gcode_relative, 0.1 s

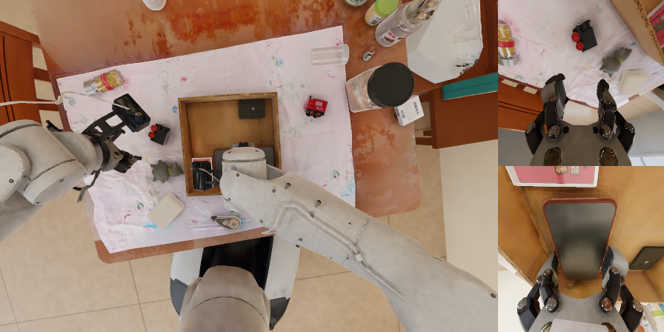R 366 43 33, -1 4 -100, 97 25 0, 83. L 356 323 113, 2 -2 -100, -60 -80 0, 56. Camera 444 44 706, -13 -2 -99, 18 -98 0

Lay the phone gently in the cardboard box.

T1 G91 G1 X0.2 Y-1.2 Z-1.4 A0.0 B0.0 C0.0 S42.2
T2 G91 G1 X0.0 Y0.0 Z0.0 A0.0 B0.0 C0.0 S56.0
